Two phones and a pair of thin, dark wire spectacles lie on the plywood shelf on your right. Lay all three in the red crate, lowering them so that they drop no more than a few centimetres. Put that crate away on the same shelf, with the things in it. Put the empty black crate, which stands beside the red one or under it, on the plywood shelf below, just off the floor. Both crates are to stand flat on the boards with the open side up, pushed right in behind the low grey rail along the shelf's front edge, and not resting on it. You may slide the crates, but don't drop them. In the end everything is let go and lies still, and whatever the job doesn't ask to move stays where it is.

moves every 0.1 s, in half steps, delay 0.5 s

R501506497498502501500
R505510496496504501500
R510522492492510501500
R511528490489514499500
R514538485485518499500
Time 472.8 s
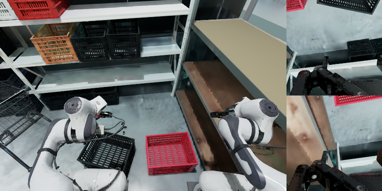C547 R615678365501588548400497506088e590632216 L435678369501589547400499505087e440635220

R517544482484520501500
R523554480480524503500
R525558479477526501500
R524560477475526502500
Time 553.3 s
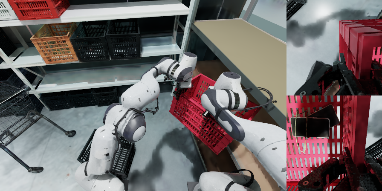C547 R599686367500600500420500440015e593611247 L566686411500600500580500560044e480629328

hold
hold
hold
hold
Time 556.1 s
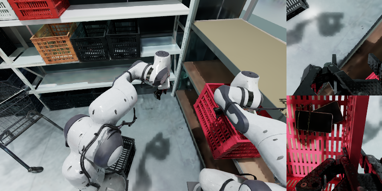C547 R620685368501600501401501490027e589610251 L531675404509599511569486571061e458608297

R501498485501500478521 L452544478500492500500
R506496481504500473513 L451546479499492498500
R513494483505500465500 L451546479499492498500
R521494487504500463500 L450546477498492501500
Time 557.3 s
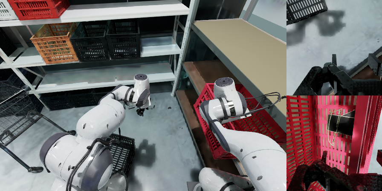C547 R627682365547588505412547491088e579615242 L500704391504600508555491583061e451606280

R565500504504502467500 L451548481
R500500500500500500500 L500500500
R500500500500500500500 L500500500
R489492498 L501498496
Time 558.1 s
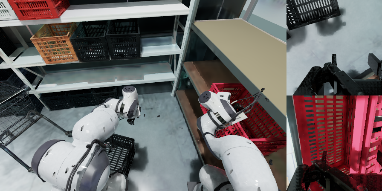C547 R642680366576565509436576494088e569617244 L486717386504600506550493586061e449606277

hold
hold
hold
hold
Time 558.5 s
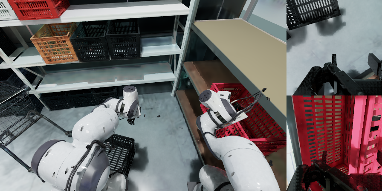C547 R641679366576565509436576494088e570618243 L485718385504600506550493586061e449606277

hold
R494502500 L484516495498498501500
R487502498501500496500 L468532487
R469506496501500491493 L455548486498498501500
R458508493501500489493 L456550488
R449514492502500487486 L456550488498498501500
R447518493501502485493 L456550488
R456532494501502485481 L455550486498498501500
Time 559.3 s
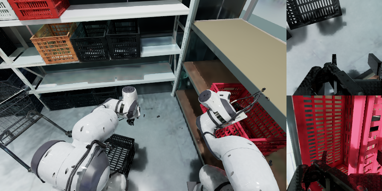C547 R641679366577564509437577494088e569618243 L482721384503600504549495587061e449606277

R465538497500500487488 L453550486498498501500
R484552501501500489474 L454550488496498501500
R492558503502500489483 L454550488
R497566505501500491469 L456550488498500501500
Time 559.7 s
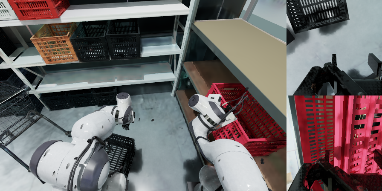C547 R631682365583556509445583494073e567619242 L472732380503600503548496588061e448606279

R498564507501500491478 L455550486498498501500
R498562507501500489472 L454550488
R498564507501500489481 L454550488496500501500
R502562506501500491471 L453552486
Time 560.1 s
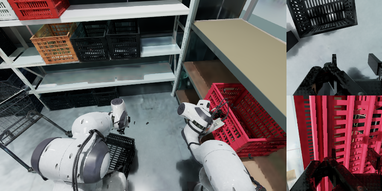C547 R626692365587548509453588495052e565619246 L462742377503600501546498589061e448606283

R506556506502500493477 L454552488496498501500
R513548506503500495486 L456552488
R517542507e520484561 L455550486
R521530506e522486547 L453550486498500501500
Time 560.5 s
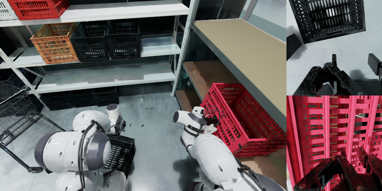C547 R626704365590542509458591495026e563616255 L454751374503600500545499589061e447606289

R523522505 L453550486496498501500
R522510503 L456552488
R518506504 L458552487498498501500
R520502502 L456552483
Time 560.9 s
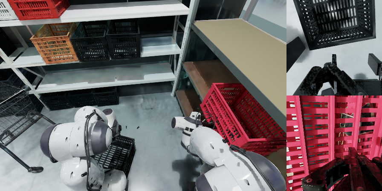C547 R627715366592538509462593496000e564613268 L445762371503600497544501590061e446608299

R520502502 L458550482498498501500
R523502501 L460550482500496500500
R523502501 L463552479500496500500
R523500501 L463552477501496502500
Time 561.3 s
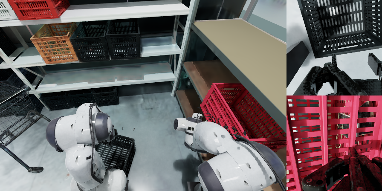C547 R632719367592538510462593496000e567611274 L434773366502600495542503591061e443611312

R522500501 L464554474501496502500
R515500501 L466552475501496502500
R508500499 L464552474500496500500
L465552476500496500500
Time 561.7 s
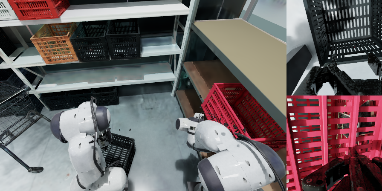C547 R635720367592538510463593496000e567611276 L426782362502600495540504591061e439616321

L465554476502496499500
L464554474503496501500
L466554474503496501500
L466552474501496502500
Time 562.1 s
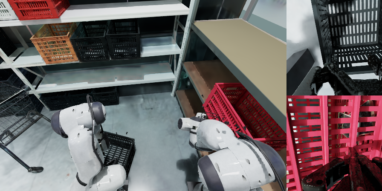C547 R638720368592538510463593496000e568611276 L418793356501600495537504593061e431624331

Re509496503 L464552474500496500500
Re510496505 L477532487
L480530490502498499500
L481528487
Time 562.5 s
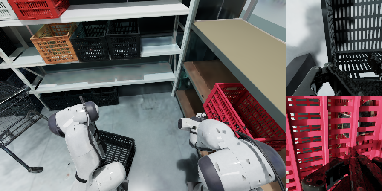C547 R638720368592538510462593496000e568611277 L410803350500600496533504594061e419634338

L479538482501498502500
L486524490
L490516495
L492514494
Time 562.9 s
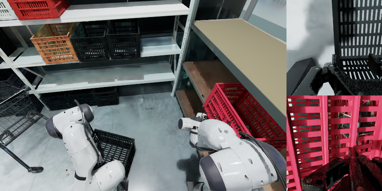C547 R639720367592538510462593496000e569610277 L404812345500600496530503595061e409645341

L488520489500498500500
L489518493
L492514494
L492512496
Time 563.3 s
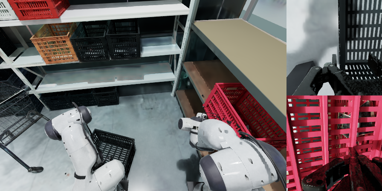C547 R639720367592538510462593496000e569610277 L401817342499600497529503596061e405650342

L492514494
L492516494
L495512497
L500506500
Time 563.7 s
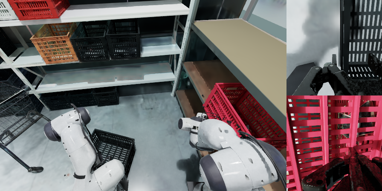C547 R639720367592538509462593496000e569610277 L398819340499600497528503596061e403653342

hold
hold
R503500501 L502512499500498500500
R504500501 L503524501
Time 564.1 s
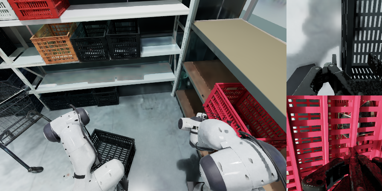C547 R639720367592538509462593496000e569610277 L397821339499600497528503596061e401654341

R513500502 L503546503
R522500503 L503560503
R530500502 L503562503
R530502502 L501558504
R527500504 L501552502
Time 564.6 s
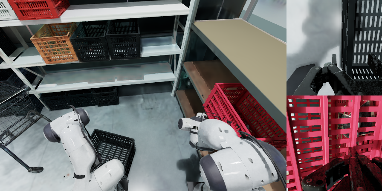C547 R639720368592538510463593496000e569610277 L397823339499600497527503596061e401658342

R526500502 L501552502
R528500503 L500552500
R528500503 L498552501
R528502503 L498532501
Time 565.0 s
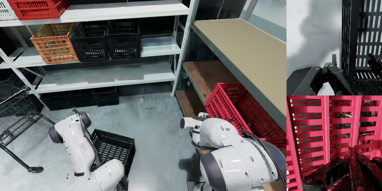C547 R643719368592538509463593496000e570610278 L398835339499600497527503596061e399669345

R527502504 L498510501
R526502502 L498498501500500500460
R527500504 L500498500500500500460
R527498504 L502502499500500500460
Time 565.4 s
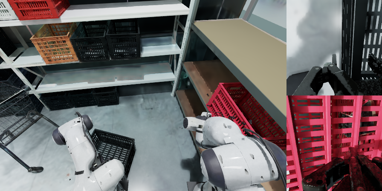C547 R648719369592538509463593496000e572610280 L398845339499600497527503596061e398678347

R528500503 L501502497500500500460
R528500503e521496512 L499502498500500500464
R527500504 L500500500500500500474
R527500504 L501500504500500500484
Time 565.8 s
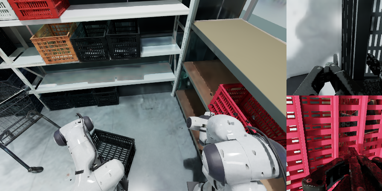C547 R653719369592538509463593496000e574609282 L398846340499600497527503596047e398681347

R528498503 L501500502498500501486
R520498502 L500500500498500501486
R509500501 L499500498498500501486
R494500500
